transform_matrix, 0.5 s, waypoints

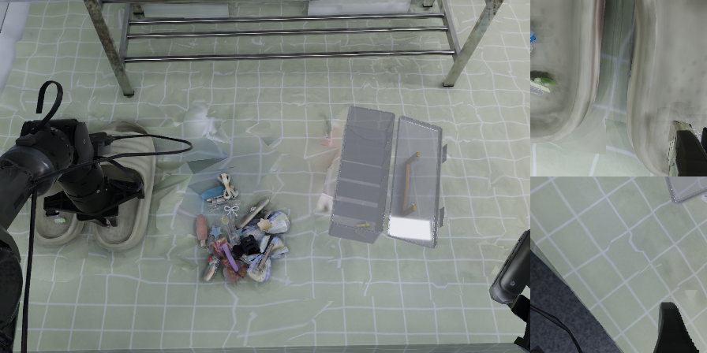R 153 -271 161, 39 12 -91, 78 -57 26, 31. L 299 302 45, -5 0 -100, 18 -98 -1, 12. Camera 9 49 761, 45 0 -89, -1 -100 0
right matrix: 0.486 0.781 0.392 0.153 0.814 -0.568 0.122 -0.271 0.318 0.260 -0.912 0.161; gripper: 0.031
left matrix: 0.983 0.178 -0.049 0.299 0.178 -0.984 0.001 0.302 -0.048 -0.010 -0.999 0.045; gripper: 0.012

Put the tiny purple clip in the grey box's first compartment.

right matrix: 0.486 0.781 0.393 0.153 0.814 -0.567 0.122 -0.272 0.318 0.261 -0.912 0.161; gripper: 0.030
left matrix: 0.994 0.105 0.002 0.324 0.105 -0.993 -0.051 0.254 -0.003 0.051 -0.999 0.104; gripper: 0.007
